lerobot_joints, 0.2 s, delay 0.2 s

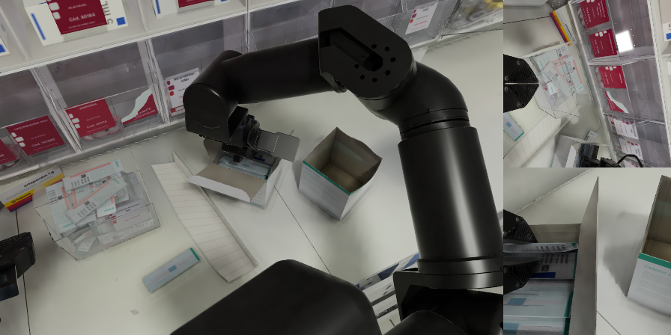R joints 56 -159 -45 -81 48 -64 43, 544 -285 104, 36 -45 -82, -50 65 -57, 20. L joints 40 92 83 -139 147 53 44, 380 175 336, 68 -41 -61, -51 -86 0, 0. Camera 41 37 796, 51 -33 -79, -52 -85 1
{"right_j1.pos": 56.4, "right_j2.pos": -158.5, "right_j3.pos": -45.1, "right_j4.pos": -81.3, "right_j5.pos": 47.7, "right_j6.pos": -64.4, "right_j7.pos": 42.9, "right_grip.pos": 19, "left_j1.pos": 39.9, "left_j2.pos": 92.4, "left_j3.pos": 82.8, "left_j4.pos": -138.6, "left_j5.pos": 147.2, "left_j6.pos": 53.0, "left_j7.pos": 43.7, "left_grip.pos": 0}

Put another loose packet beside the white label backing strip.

{"right_j1.pos": 56.7, "right_j2.pos": -158.6, "right_j3.pos": -44.9, "right_j4.pos": -80.8, "right_j5.pos": 47.7, "right_j6.pos": -64.4, "right_j7.pos": 42.9, "right_grip.pos": 0, "left_j1.pos": 39.9, "left_j2.pos": 92.4, "left_j3.pos": 82.8, "left_j4.pos": -138.6, "left_j5.pos": 147.2, "left_j6.pos": 53.0, "left_j7.pos": 43.7, "left_grip.pos": 0}
